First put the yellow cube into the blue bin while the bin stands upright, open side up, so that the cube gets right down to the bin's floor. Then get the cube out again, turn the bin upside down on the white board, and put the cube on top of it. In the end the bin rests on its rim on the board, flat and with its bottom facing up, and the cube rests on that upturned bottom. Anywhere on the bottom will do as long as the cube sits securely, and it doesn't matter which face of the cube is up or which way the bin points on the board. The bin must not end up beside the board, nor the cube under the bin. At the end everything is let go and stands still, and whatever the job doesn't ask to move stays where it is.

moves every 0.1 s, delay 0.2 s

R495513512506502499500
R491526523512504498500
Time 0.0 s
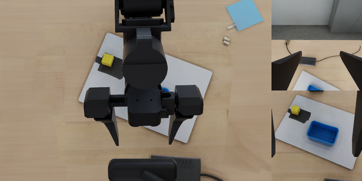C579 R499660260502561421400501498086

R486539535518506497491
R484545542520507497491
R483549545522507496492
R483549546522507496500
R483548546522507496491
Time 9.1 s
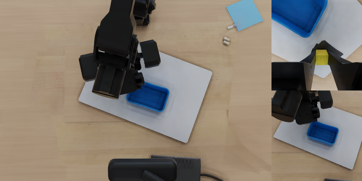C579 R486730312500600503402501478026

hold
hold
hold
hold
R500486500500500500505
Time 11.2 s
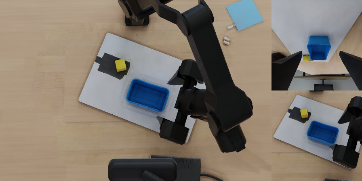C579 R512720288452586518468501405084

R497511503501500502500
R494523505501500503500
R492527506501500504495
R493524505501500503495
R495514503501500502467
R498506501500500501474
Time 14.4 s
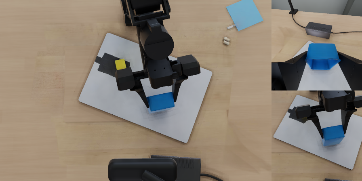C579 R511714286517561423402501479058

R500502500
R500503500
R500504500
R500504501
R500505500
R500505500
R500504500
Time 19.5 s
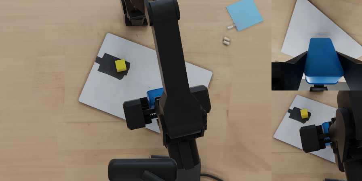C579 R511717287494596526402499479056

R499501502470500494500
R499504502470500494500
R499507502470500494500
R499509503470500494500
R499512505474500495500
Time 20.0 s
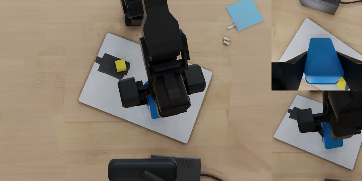C579 R511717288507595469402500479056

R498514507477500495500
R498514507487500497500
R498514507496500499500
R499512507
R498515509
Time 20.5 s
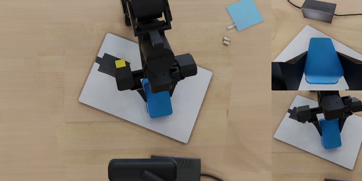C579 R510723291514577437402500480056

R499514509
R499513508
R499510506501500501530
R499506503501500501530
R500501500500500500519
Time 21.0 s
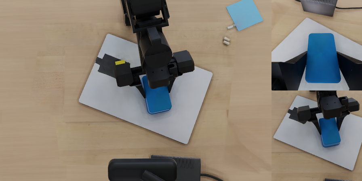C579 R509729295514577437402500479062

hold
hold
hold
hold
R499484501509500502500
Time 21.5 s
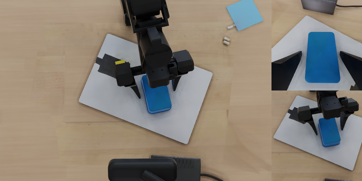C579 R509730295514577437402500479086

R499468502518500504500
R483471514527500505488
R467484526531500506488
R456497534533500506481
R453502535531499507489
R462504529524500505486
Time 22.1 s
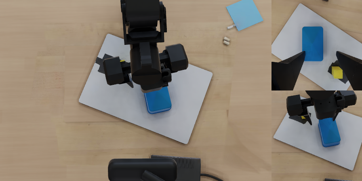C579 R500720302507596471402501479067

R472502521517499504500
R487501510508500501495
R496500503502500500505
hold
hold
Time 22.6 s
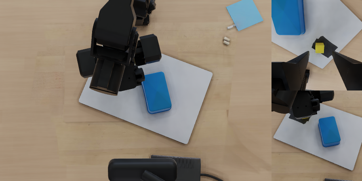C579 R486721312500600502402501478052

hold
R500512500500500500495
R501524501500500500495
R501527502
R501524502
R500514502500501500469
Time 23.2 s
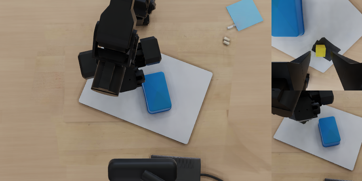C579 R486726312500600502402501478045

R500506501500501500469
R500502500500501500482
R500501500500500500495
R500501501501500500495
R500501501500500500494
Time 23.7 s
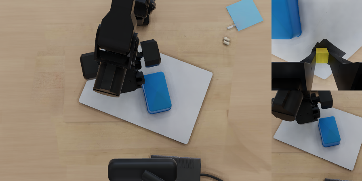C579 R487731313500600501402501479021

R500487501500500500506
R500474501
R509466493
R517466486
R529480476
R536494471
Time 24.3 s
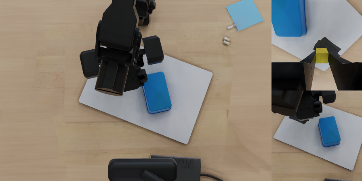C579 R488723312500600502402501478021

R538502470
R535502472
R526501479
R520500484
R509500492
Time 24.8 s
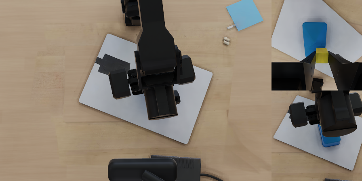C579 R506719298499600502402500479021

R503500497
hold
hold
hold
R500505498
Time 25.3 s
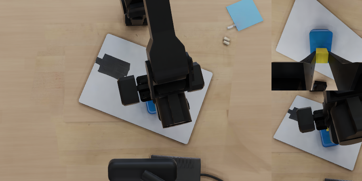C579 R509719295499600502402500480021

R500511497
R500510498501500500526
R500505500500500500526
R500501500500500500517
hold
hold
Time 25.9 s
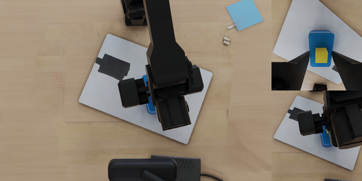C579 R509722295499600502402500479050

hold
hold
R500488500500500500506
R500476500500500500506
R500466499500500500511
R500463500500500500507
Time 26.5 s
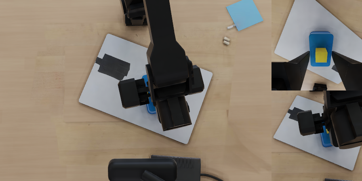C579 R509721294499600501402500479049

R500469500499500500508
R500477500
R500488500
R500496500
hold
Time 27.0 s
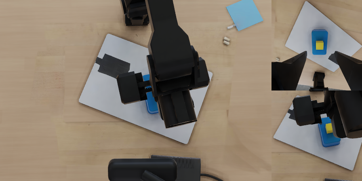C579 R509706294499600502402500479063

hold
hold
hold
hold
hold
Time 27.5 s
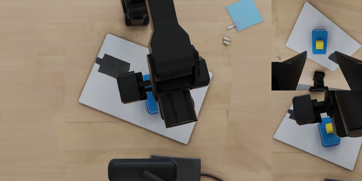C579 R509705294499600502402500479063

hold
hold
hold
hold
hold
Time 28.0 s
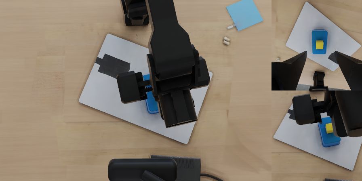C579 R509705294499600502402500479063

hold
hold
hold
hold
hold
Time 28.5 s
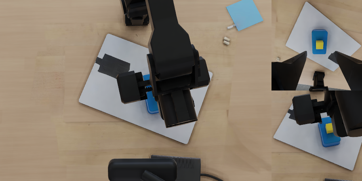C579 R509705294499600502402500479063

done
